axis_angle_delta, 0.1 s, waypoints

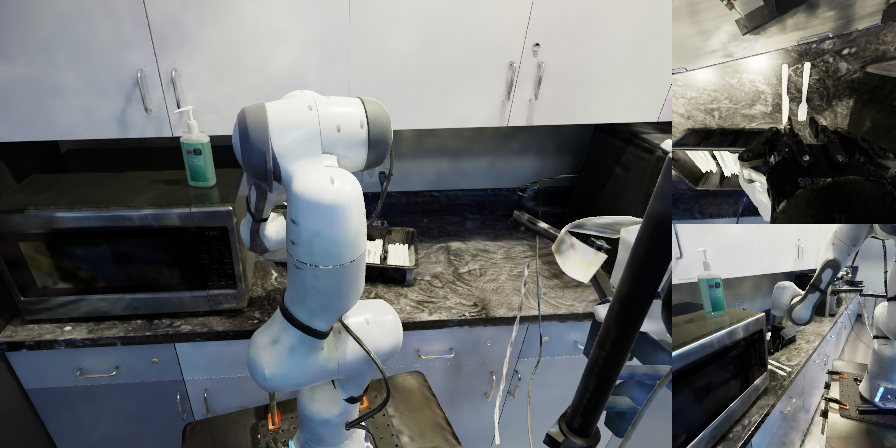R 486 -27 100, 19 -8 -98, 38 92 0, 36. Camera -465 112 818, 83 -23 -50, -26 -96 0

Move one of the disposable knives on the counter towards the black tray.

position: -7.6 0.7 -5.3; rotation: 0.40 0.92 -0.02 9.8; gripper: 2.6
